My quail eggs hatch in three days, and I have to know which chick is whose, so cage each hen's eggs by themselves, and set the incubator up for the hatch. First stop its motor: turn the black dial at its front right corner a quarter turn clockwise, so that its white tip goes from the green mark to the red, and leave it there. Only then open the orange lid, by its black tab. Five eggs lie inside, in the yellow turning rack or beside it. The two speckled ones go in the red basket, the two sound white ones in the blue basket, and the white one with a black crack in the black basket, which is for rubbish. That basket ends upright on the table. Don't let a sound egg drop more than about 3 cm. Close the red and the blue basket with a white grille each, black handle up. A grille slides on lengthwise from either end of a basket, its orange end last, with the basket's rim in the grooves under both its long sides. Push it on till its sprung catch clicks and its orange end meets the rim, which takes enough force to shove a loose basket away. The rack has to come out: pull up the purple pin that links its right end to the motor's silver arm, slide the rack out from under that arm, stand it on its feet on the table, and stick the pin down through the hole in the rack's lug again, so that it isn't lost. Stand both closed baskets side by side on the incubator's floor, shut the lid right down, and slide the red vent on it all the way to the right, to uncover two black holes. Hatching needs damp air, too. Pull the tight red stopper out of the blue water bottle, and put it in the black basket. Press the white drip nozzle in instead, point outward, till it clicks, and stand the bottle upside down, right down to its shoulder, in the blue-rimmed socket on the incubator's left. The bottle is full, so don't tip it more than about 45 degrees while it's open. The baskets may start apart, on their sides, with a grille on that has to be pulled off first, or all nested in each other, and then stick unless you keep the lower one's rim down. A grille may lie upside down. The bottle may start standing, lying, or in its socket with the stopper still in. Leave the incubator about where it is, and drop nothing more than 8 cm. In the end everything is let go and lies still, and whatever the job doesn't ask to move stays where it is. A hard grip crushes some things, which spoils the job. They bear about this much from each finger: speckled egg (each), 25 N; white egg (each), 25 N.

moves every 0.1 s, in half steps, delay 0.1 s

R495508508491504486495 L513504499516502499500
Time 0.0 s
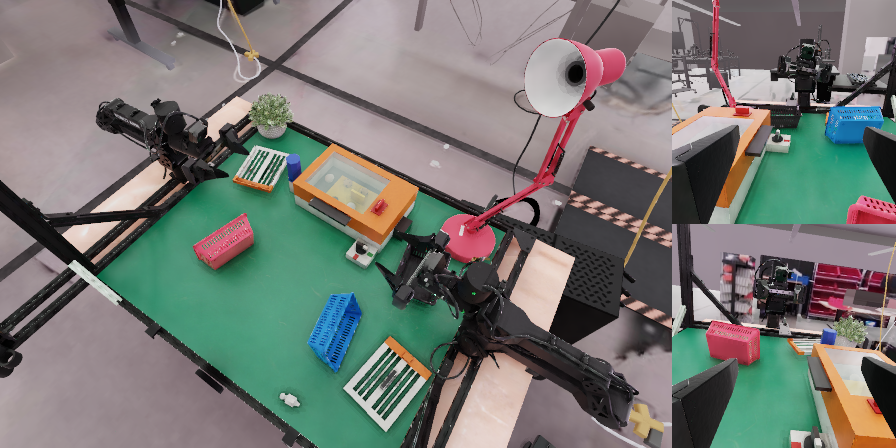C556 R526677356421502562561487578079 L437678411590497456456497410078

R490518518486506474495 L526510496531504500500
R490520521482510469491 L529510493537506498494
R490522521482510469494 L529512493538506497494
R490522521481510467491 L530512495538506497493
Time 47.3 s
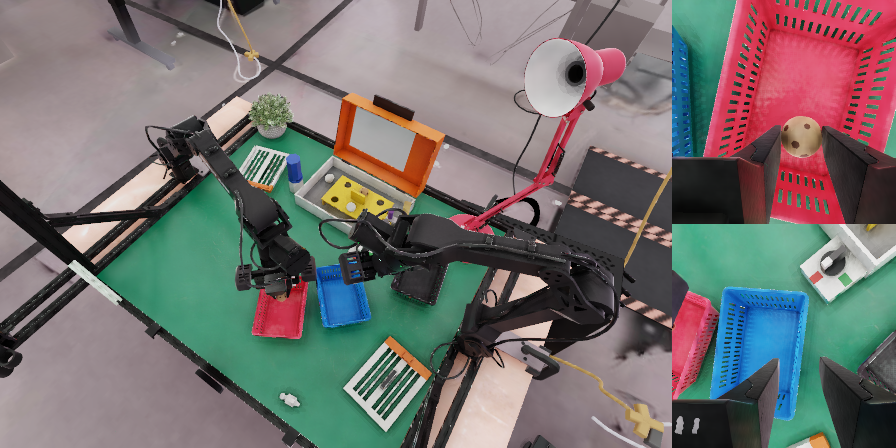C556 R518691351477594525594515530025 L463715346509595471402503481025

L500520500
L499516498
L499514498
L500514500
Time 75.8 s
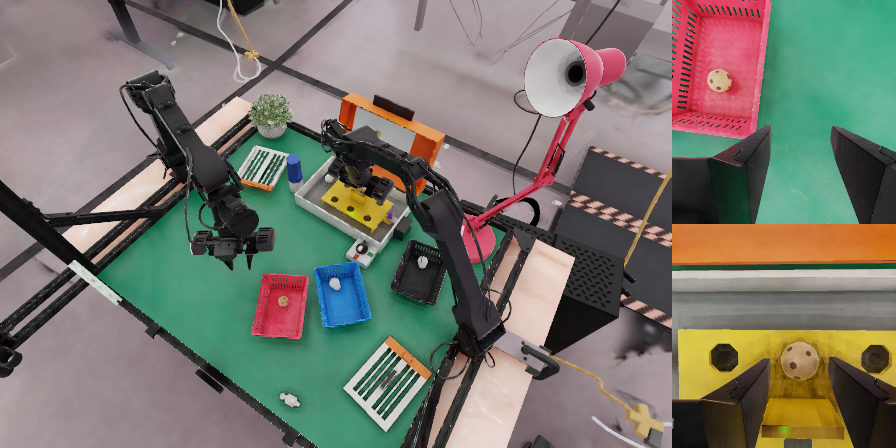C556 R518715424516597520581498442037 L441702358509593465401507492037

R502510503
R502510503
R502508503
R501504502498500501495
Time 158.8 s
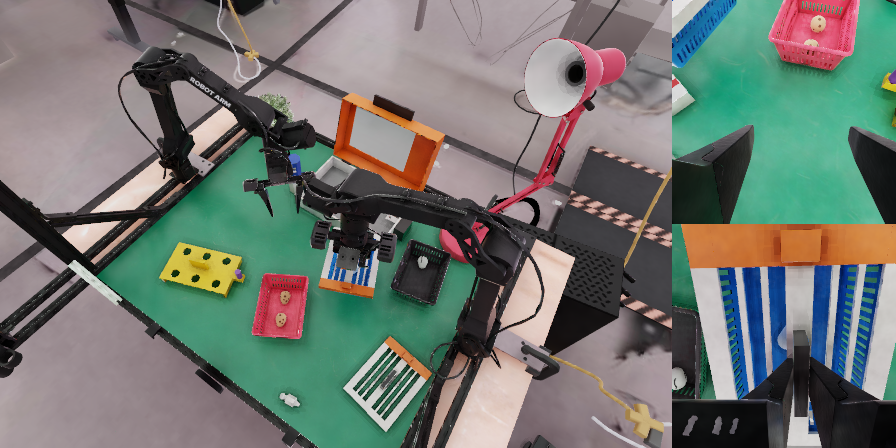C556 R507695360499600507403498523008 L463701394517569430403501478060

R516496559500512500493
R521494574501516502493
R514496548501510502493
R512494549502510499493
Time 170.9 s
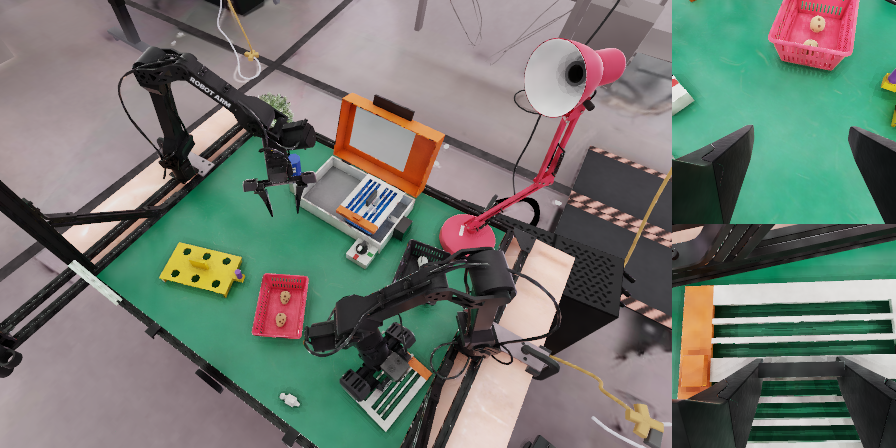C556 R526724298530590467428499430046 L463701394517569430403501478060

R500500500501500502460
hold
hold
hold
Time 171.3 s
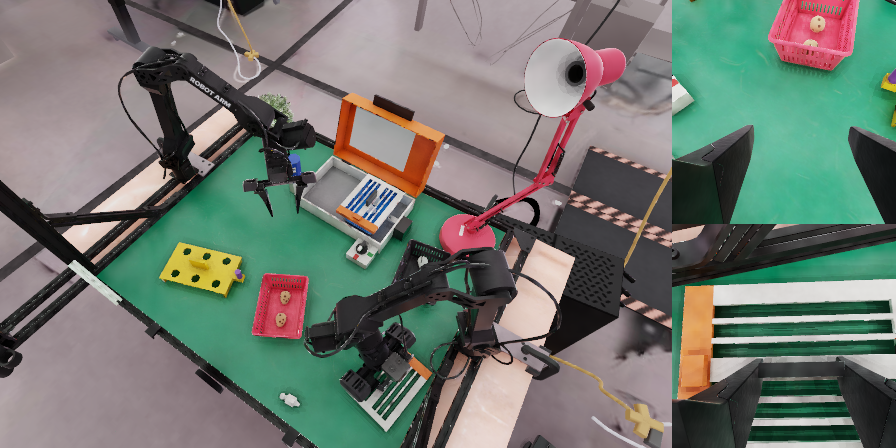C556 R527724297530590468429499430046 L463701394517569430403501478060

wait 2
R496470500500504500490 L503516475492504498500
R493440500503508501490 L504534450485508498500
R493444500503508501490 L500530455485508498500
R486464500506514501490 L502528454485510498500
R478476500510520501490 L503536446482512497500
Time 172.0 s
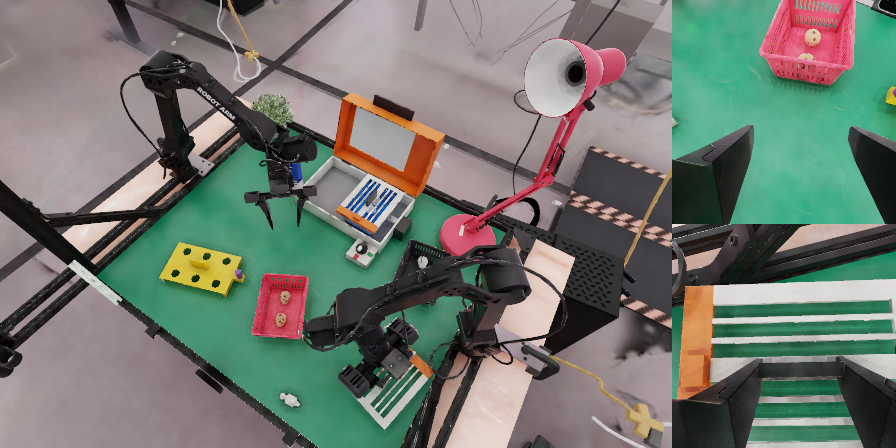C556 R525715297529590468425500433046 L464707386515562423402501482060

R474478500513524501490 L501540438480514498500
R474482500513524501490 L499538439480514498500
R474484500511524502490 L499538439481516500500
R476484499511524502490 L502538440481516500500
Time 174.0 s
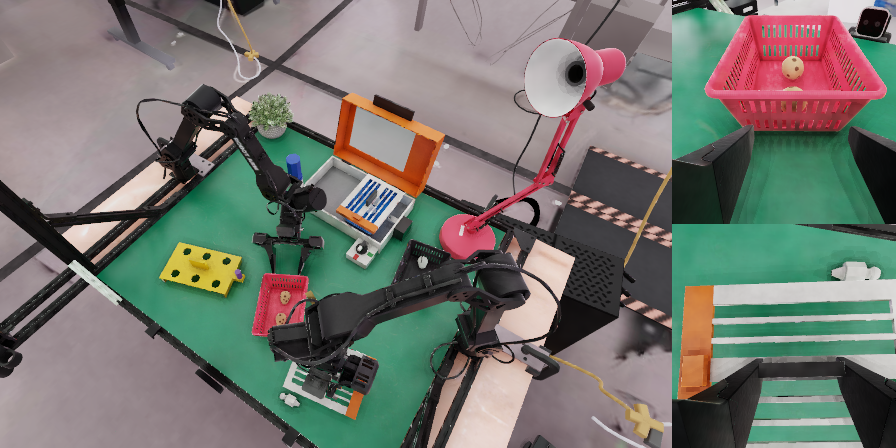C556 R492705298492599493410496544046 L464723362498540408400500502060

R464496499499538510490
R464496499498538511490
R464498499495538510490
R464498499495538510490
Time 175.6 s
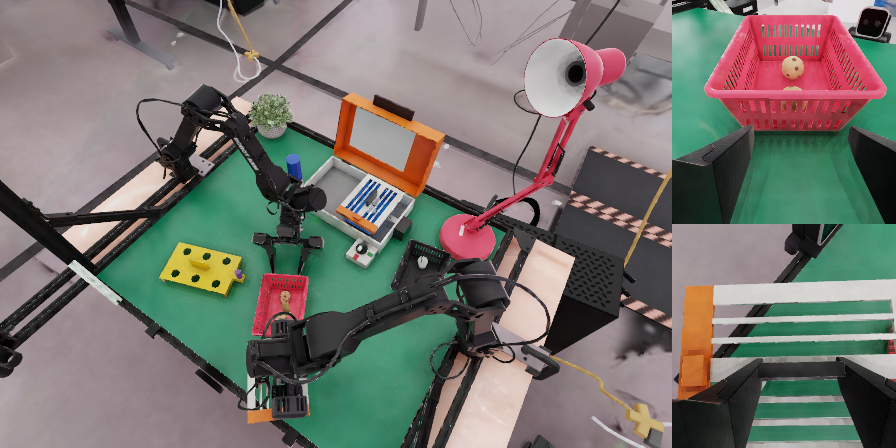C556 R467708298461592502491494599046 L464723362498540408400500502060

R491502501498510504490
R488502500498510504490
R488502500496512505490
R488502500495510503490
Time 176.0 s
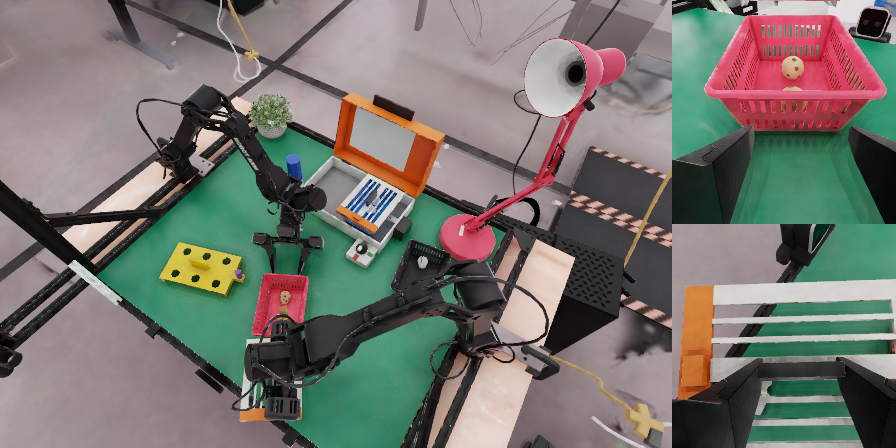C556 R465709298458591504501496600046 L464723362498540408400500502060

R488504500495510503490
R488504500496510505490
R492500498498508504490
hold
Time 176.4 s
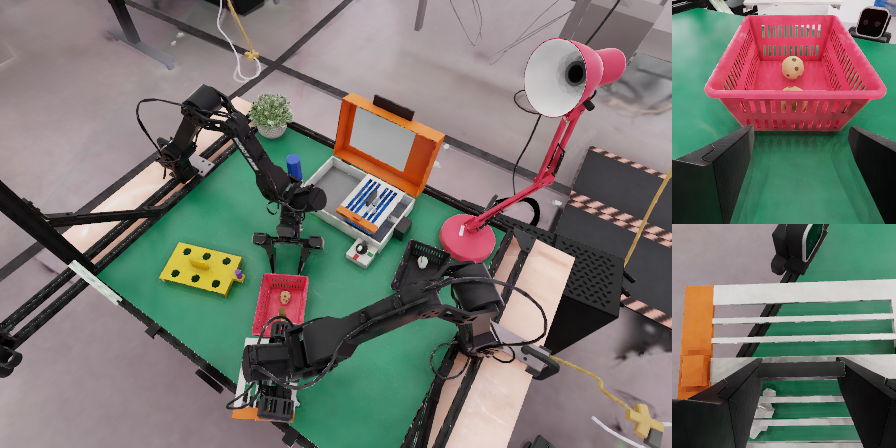C556 R463710298456590504508499600046 L464723362498540408400500502060

hold
hold
hold
R502502511 L502500492
R505508523500502500490 L506500487
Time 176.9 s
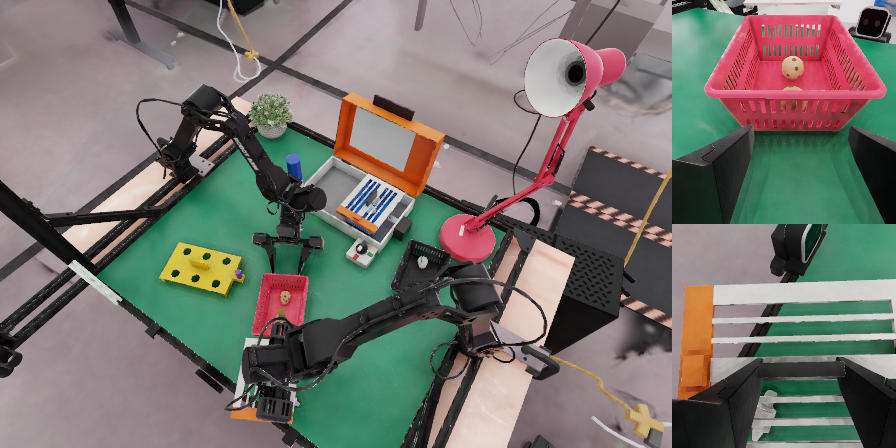C556 R463710298456590505509499600046 L465723362498540408400500502060

R504508526 L505500482
R502506522 L505500482
R502504518 L504500488
R502502518 L501500494
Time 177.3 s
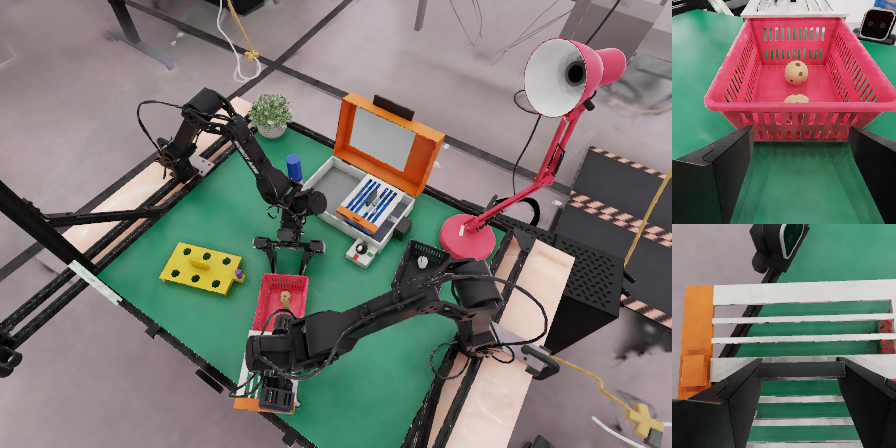C556 R464711303456590505511499599046 L465723359498540408400500502060

R502500518 L502500499
R501500516
R500500512
R502500506
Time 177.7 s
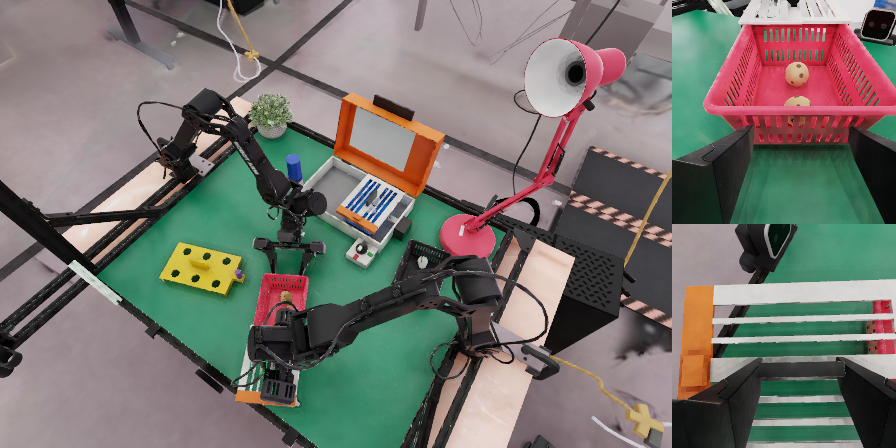C556 R464712306456590505511499599046 L465723359498540408400500502060

R500500504
R501500509
R502500511
R501500509
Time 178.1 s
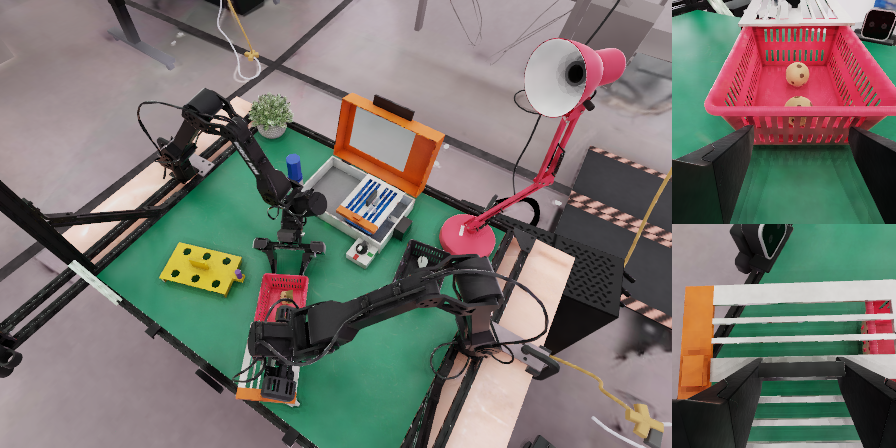C556 R464712308456589505511500599046 L465723359498540408400500502060

R500500504
hold
hold
hold
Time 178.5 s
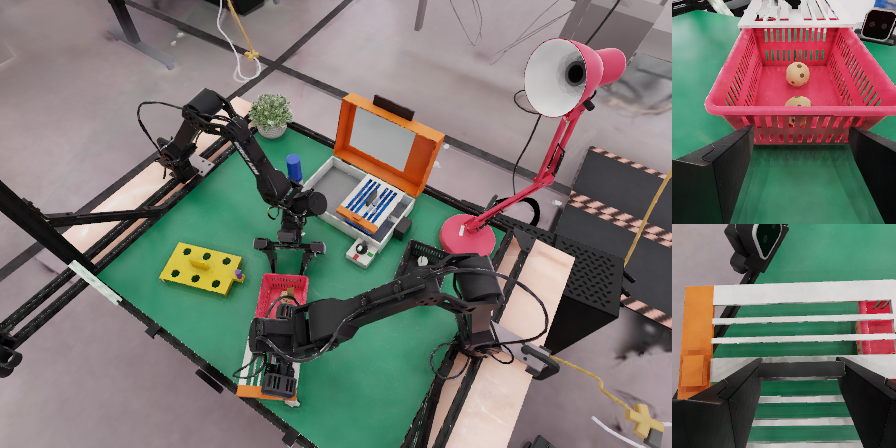C556 R464712309456589505511500599046 L466723359498540408400500502060

R502500529
R505500561
R505500549
R506500546
R505502556
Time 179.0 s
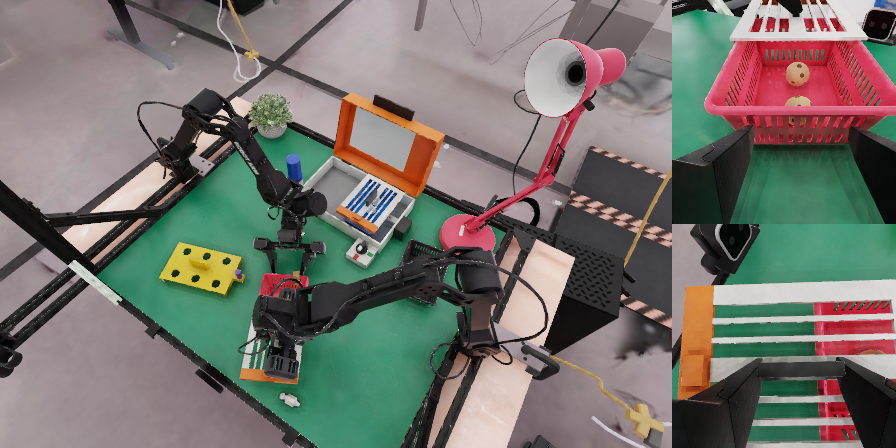C556 R465712317456589505511500599046 L466723359498540408400500502060

R504502547
R505500544
R504500547502500499490
R503502550
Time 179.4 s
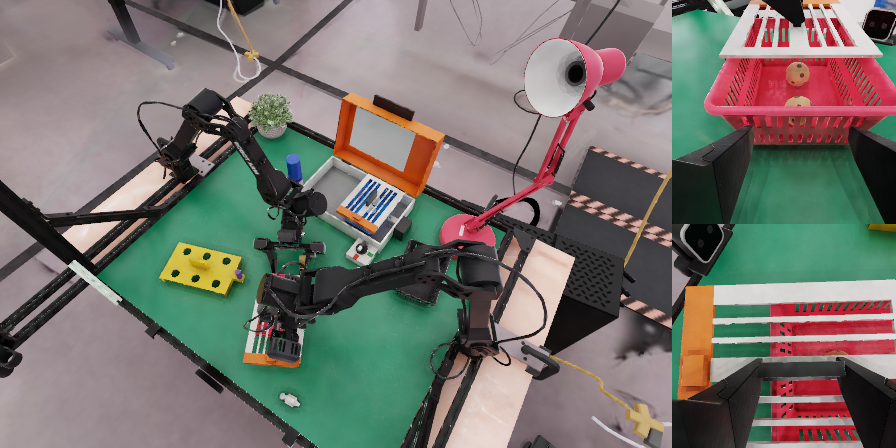C556 R465712327455589504511501599046 L466723359498540408400500502060

R504500540
R503500534
R502502529
R501500521
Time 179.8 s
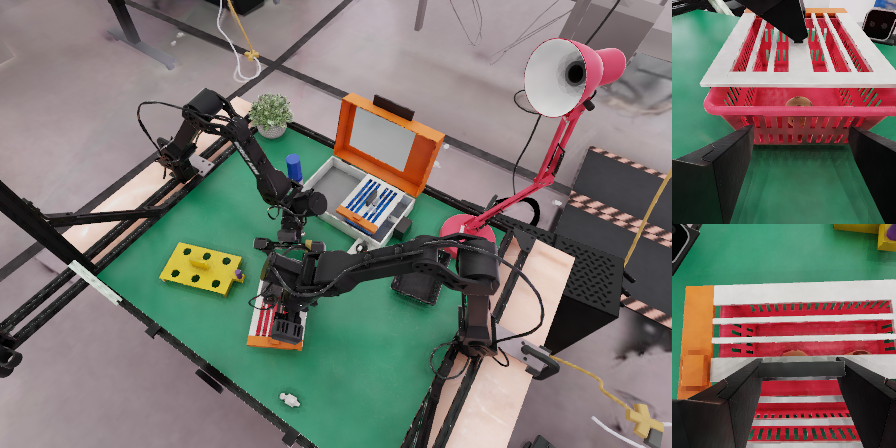C556 R466712335456590505511500599046 L466723359498540408400500502060

R502500518
R499500510
R501502509
R502502511
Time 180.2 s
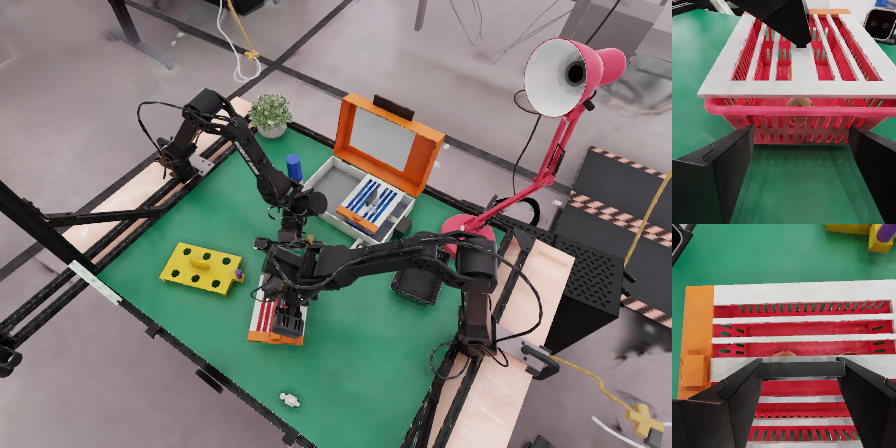C556 R466712337456590504510501599046 L466723359498540408400500502060

R501500513
R500500512
R500502512
R500500512
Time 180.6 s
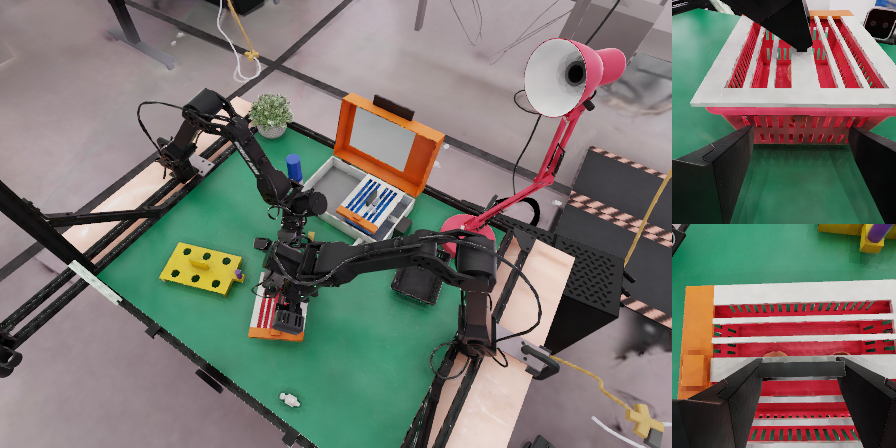C556 R466712340456590504511501599046 L466723359498540408400500502060

R501502509
R502502506
R502502503
R502502503
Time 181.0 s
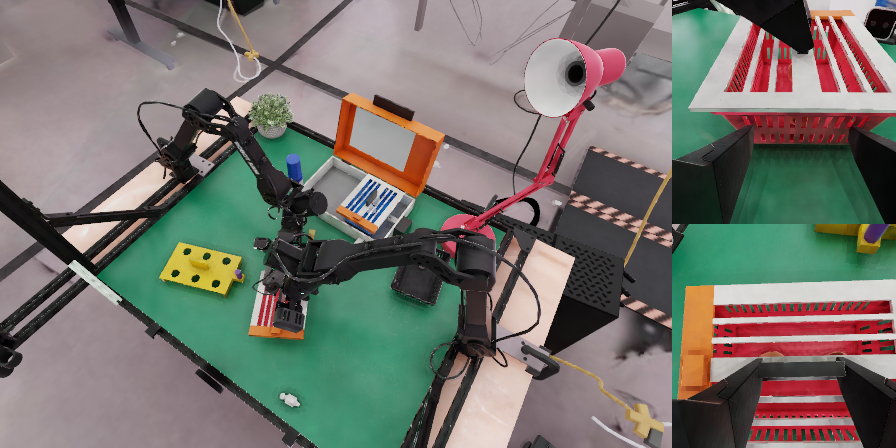C556 R466712340455589503510501599046 L466723359498540408400500502060

R502502503
R502502503
R502502503
hold
R500502504
hold
L503484527
L504472552
L507468555498498501500
L509460544499494503500
L512444537499492503500
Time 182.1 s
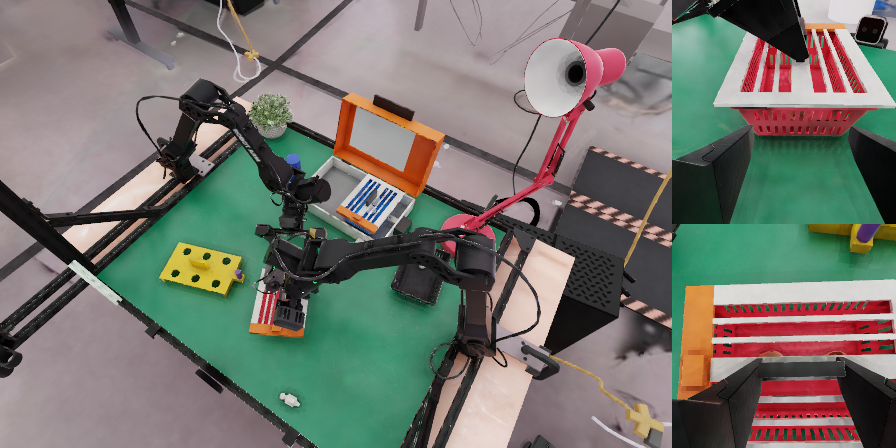C556 R466712342456590505511500599046 L467718367499540408400500501060

L515436538499492503500
L510458527
R502464503 L516448537501490502500
R504428507 L525424555499484503500
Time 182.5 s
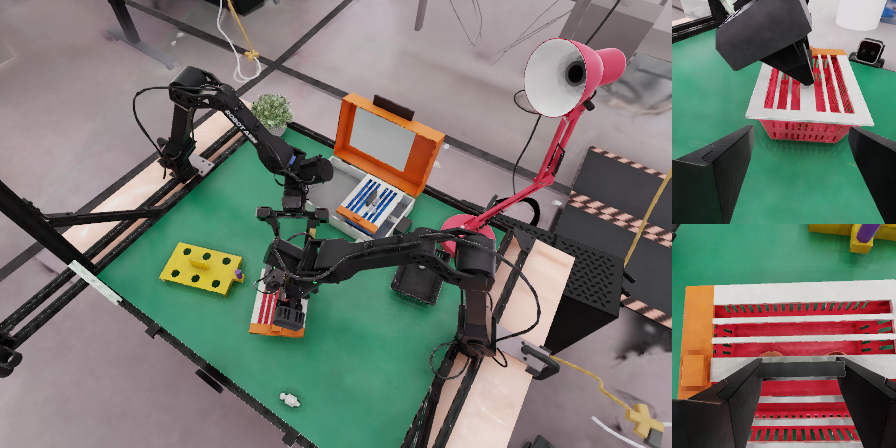C556 R466712342456590505511500599046 L469708372502539408400498497060

R514416541501508502490 L538414578498478504500
R523428570501514502490 L540426586499478506500
R529456579502514499490 L537442576499480506492
R524474572502512499490 L530456566499482506491
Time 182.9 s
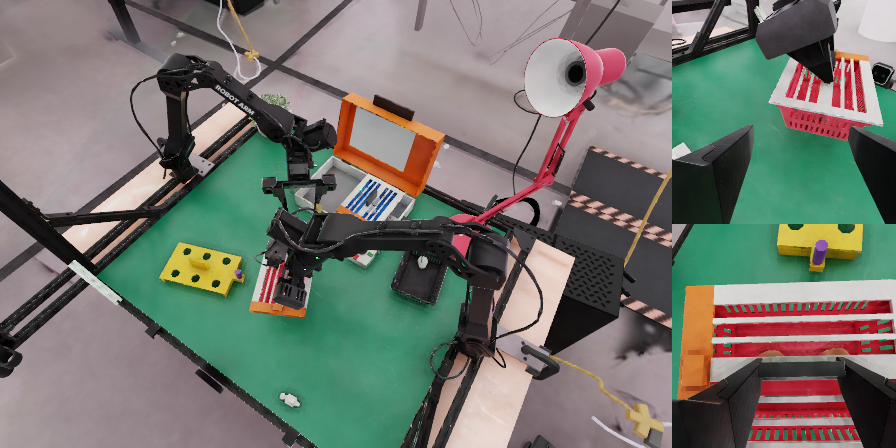C556 R469698351457590508517500599046 L476692387514539409402495483058

R523484566501510502490 L529464560499484503494
R515488545501506502490 L520478542499488503500
R513490544501506502490 L521478544499488503500
R517488553500510500490 L524476553499486506500
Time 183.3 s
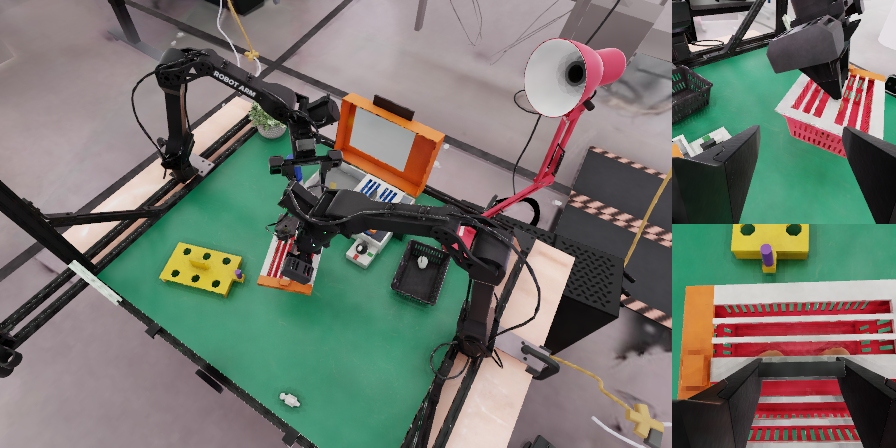C556 R473695362457590510523500597046 L481685397522538410404492474052

R524490568500512500490 L532468565498482504500
R515492545500508500490 L521478544499488503500
R515494545501506502490 L520480542499488503493
R518492555501508502490 L524474553499484503493
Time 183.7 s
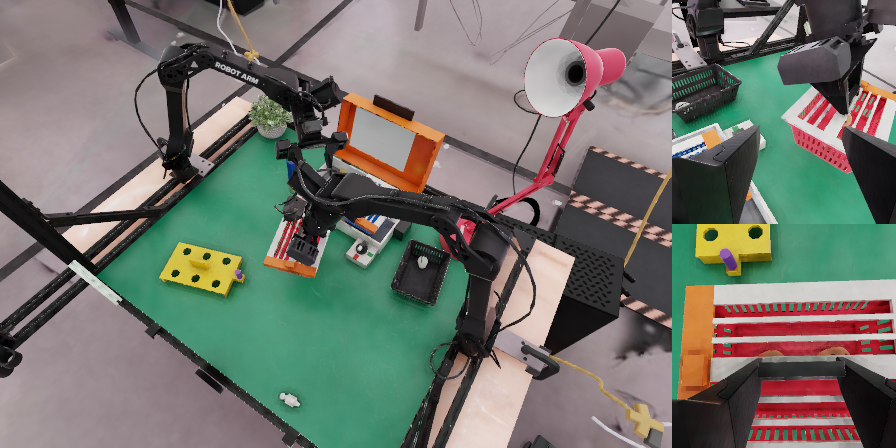C556 R477693373458590513529500596046 L485680406529538412407490465050

R523492570503512501490 L532472565499482503495
R515494545502508499490 L521480544499488503500
R513492544500508500490 L521482544498488504500
R519492556500510500490 L525476555498484504500
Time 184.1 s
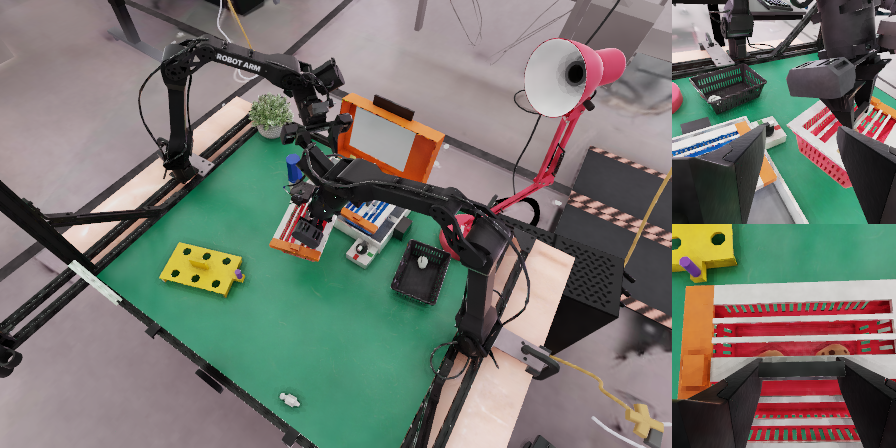C556 R480693383459590516535499594046 L490675416537538415411488456045

R525492569501512502490 L531470568499482506500
R515494545503508501490 L519480545499488503500
R513494544500506500490 L520480542499488503493
R518494555500508500490 L525478555499484503493
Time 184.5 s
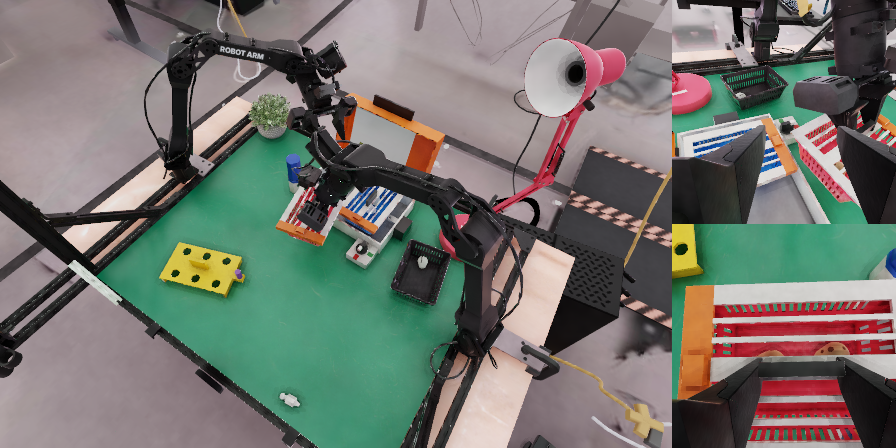C556 R484692394460590519541499591046 L495671426544538419416485448043

R525492569500512500490 L530470566499482506500
R516494547502508499490 L520480542499488503500
R513494544503506501490 L520482542499488503495
R518494555501508502490 L526480557499484503495
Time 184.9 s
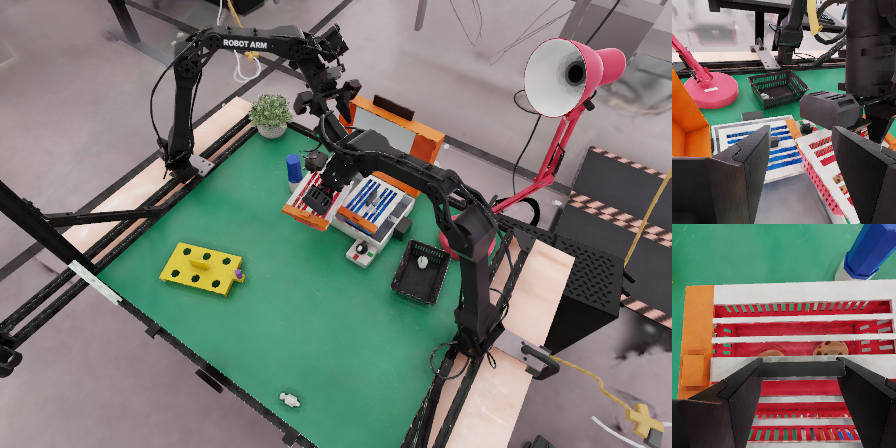C556 R487691404461590521547499588046 L499666435550539423421483441038

R525492569501512502490 L531474568499482506500
R515496545500508500490 L519484545499488503500
R513498544500508500490 L519486545499488503500
R518500555500510500490 L526488557499484506500
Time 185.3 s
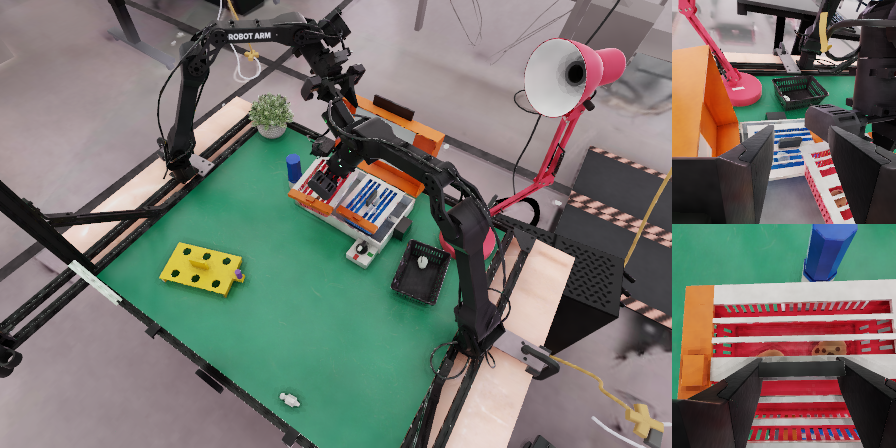C556 R491691415463590524552499585046 L505662445557539428428481433034

R525500569501512502490 L532484572499480506500
R517500546503508501490 L521488548499486503500
R511508536502506499490 L522504545499488503495
R509512537500506500490 L524516553498486504495
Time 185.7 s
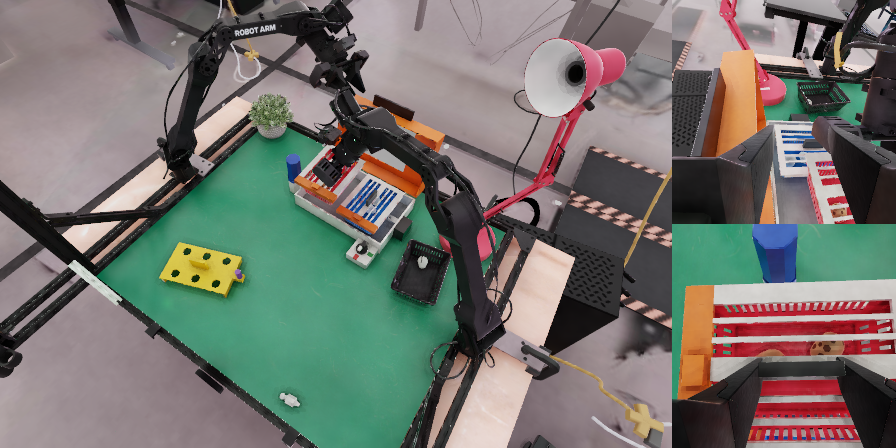C556 R494692425464590526558499582046 L509659455563540433436479426034

R514514541 L526518559498484504500
R513510532500504500490 L520514546499486503500
R505504516 L516514533501490502500
R499498503 L512520526501494502500
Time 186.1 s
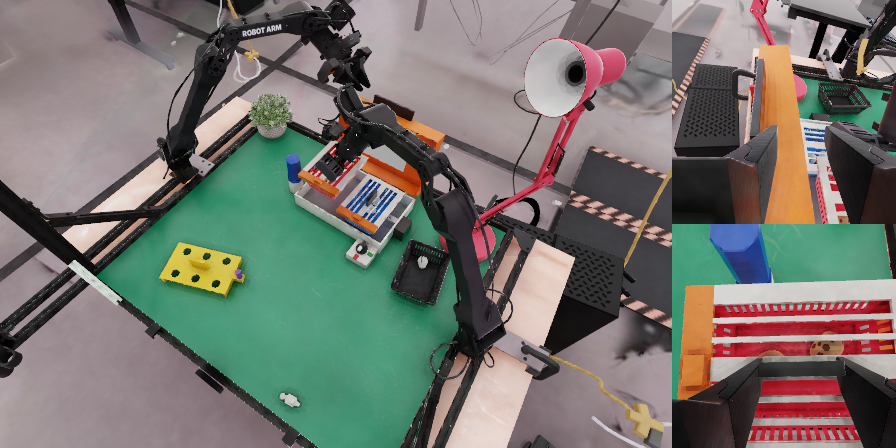C556 R496695432465590527560499580046 L514662465568541439443477421029

L508520521498494501500
L505518518
L505514516
L503510512499496503500
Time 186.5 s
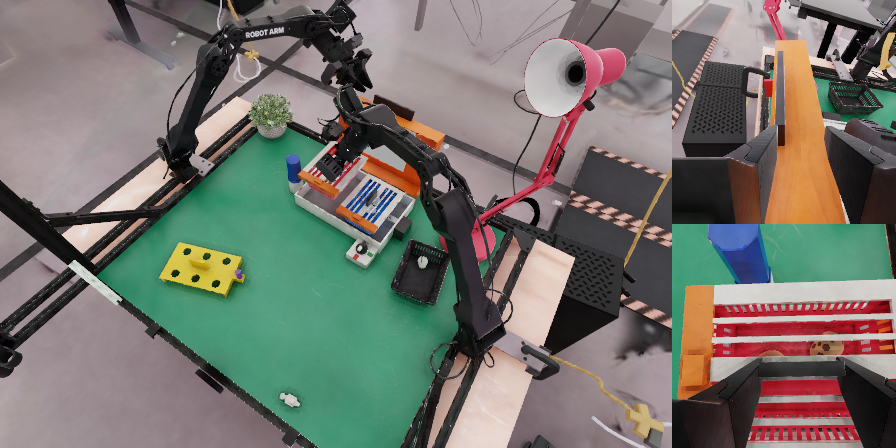C556 R496695432465590527560499580046 L516666468570541441446476419029

L505510511
L504510510
L502510511
L502508511500498500500
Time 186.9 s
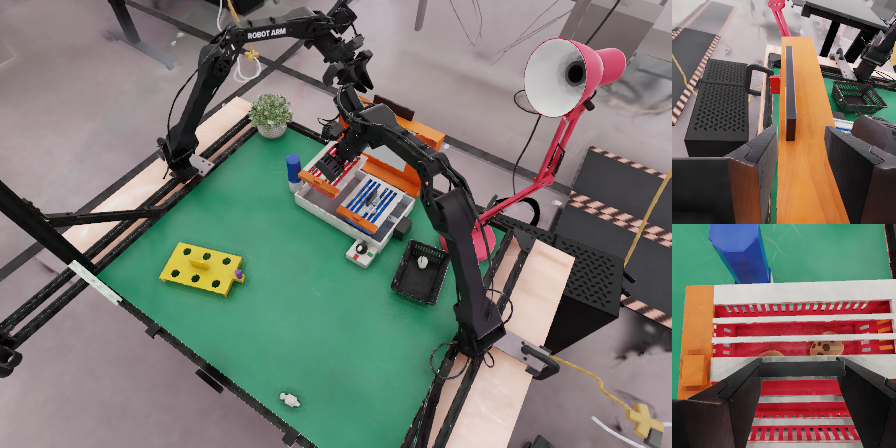C556 R496695432465590527560499580046 L517667469570542442447475419029

L503506508
L502504506
L499504503
L499502503
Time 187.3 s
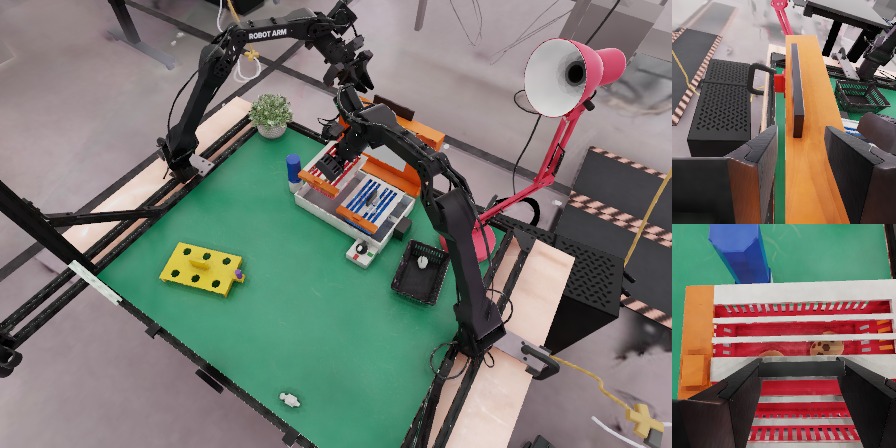C556 R496695432465590527560499580046 L517668470570542442448476418029

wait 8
R500518500
R499538498
R498546501
R500542500501500502490
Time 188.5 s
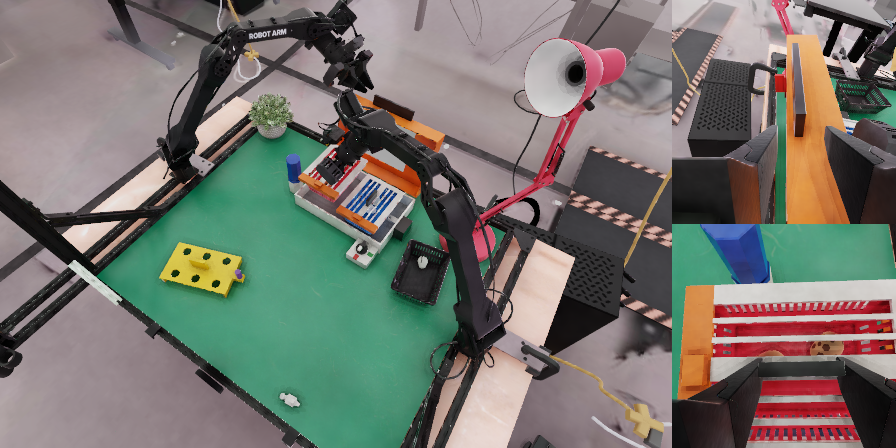C556 R496698432465590528560499580046 L517668471571542443448476418029

R500528500
R499524498
R497522499
R497522499
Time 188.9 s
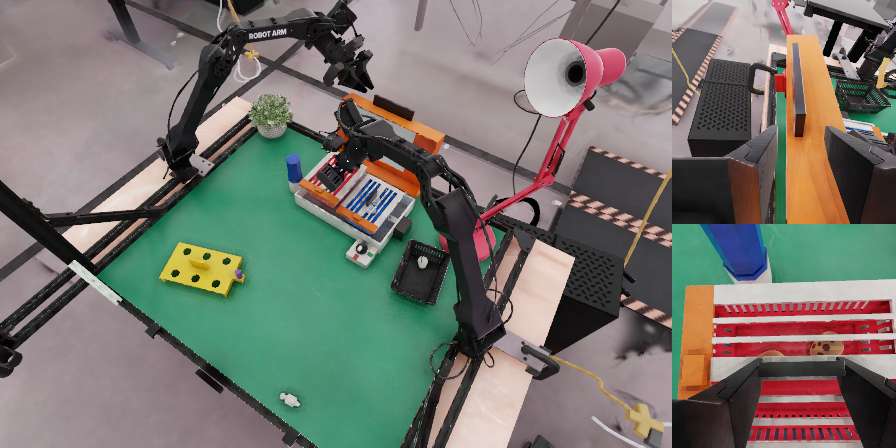C556 R496705432465589529560498580046 L517668471571542443448476418029

R500518500
R500514500
R500510500
R499512498
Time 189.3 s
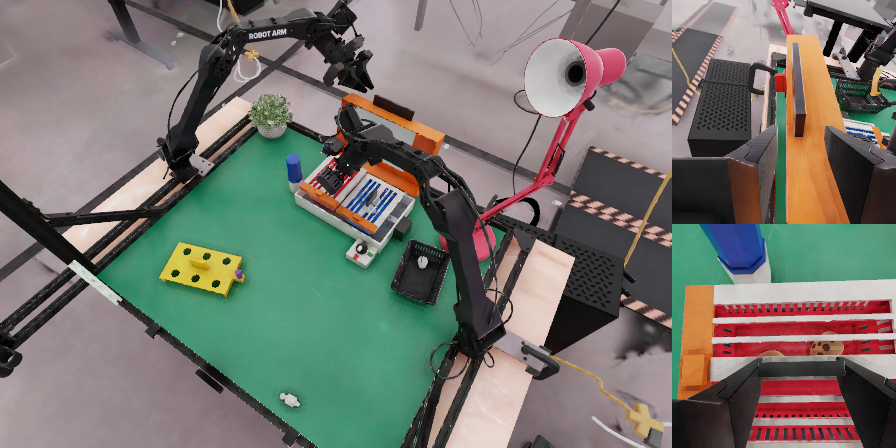C556 R496707432464589529560498580046 L517668471571542443448476418029

R499514498
R497514499
R500510500
R500508500499500498519
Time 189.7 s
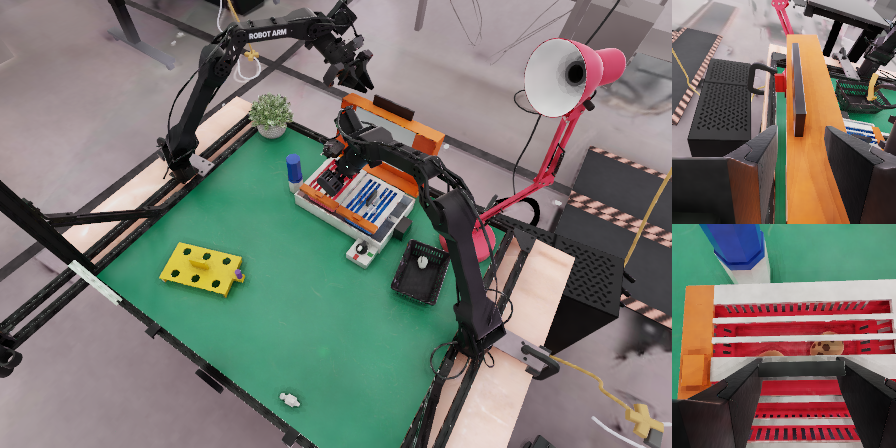C556 R496709432464589529560498580046 L517668471571542443448476418029

R500504500500500500519
R499502498498500501517
R501504497
R501504497
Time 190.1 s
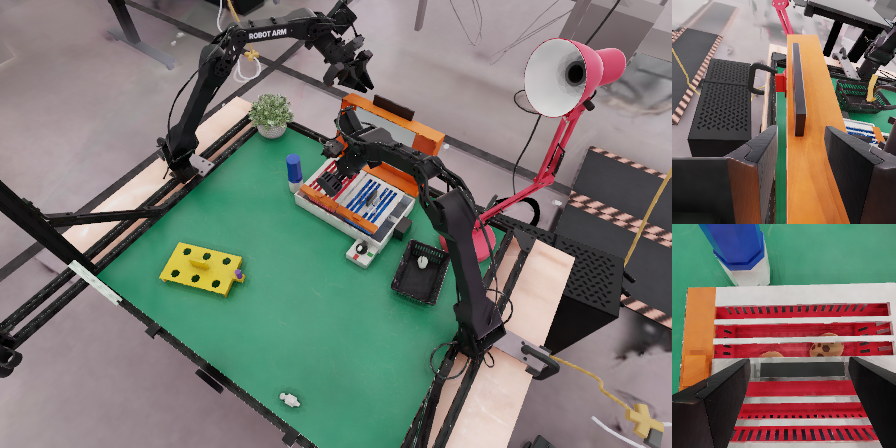C556 R496709432464589529560499580063 L517668471571542443448476418029

R502504499
R502506499
hold
R499504498
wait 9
R512478485
R524456471
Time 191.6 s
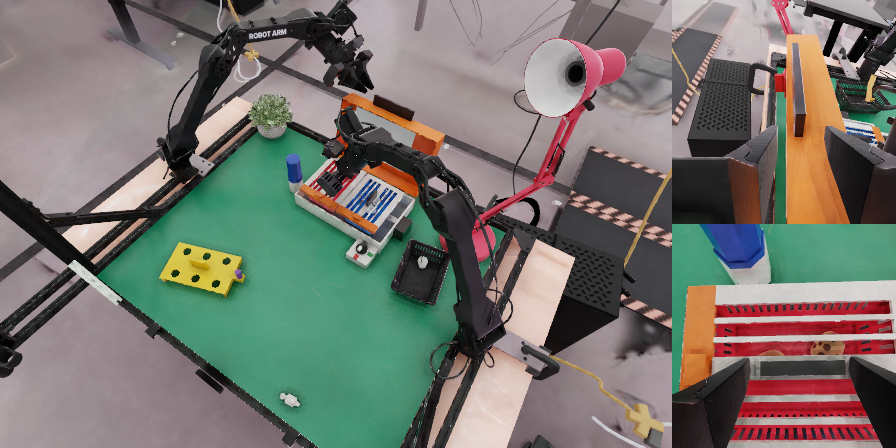C556 R497709432464589528560499580063 L517668471571542443448476418029

R526452469
R522466456
R519476440
R517476430
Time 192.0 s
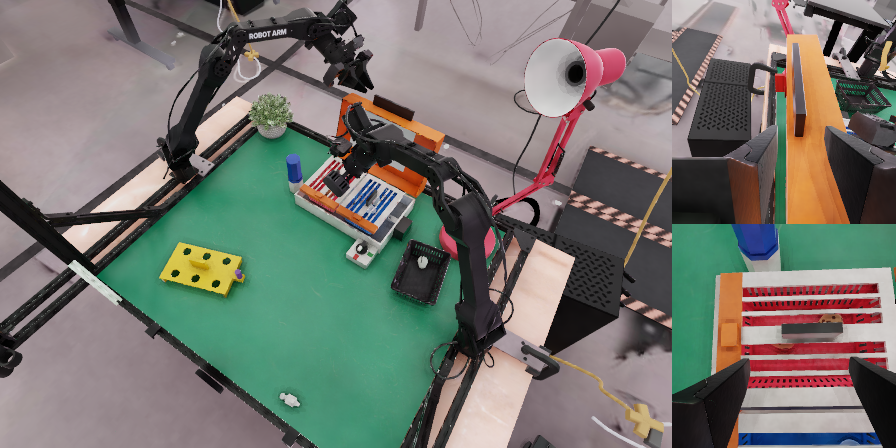C556 R501702426464589528561499580063 L517668471571542443448476418029

R513484454
R510484453 L507506493
R512482440 L516510485
R514478429 L521514477500498500500
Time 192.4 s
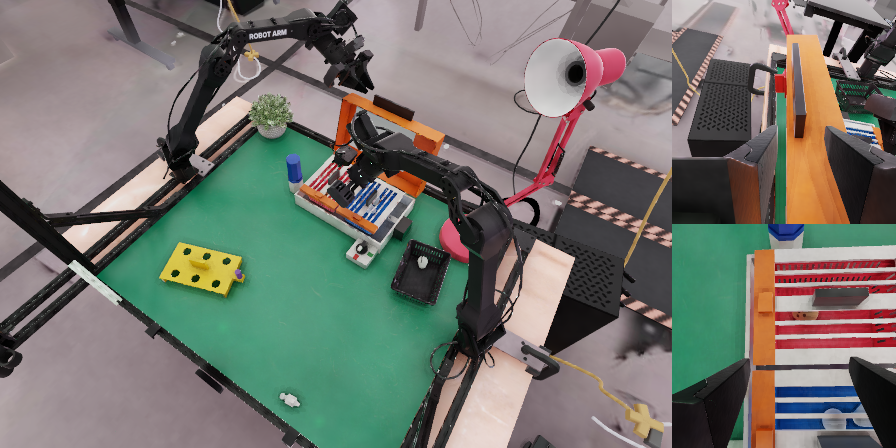C556 R504697413464589528560499580063 L518669470571542443448476418029

R510484453 L514510484
R512486452 L512508490
R515482441 L512506490
R516478428 L512506490
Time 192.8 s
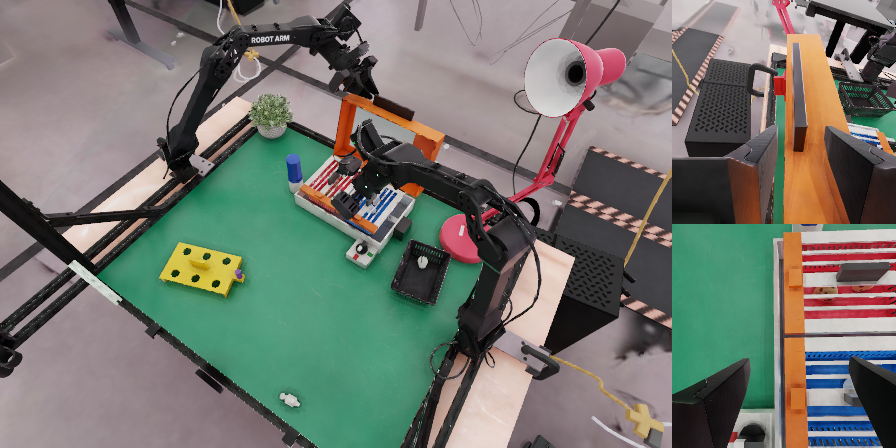C556 R506693402464589528560499580063 L521671467571542443449476418029

R512486452 L508506490
R513486454499500498500 L509506492
R515484441 L512508490
R514478429 L514508489
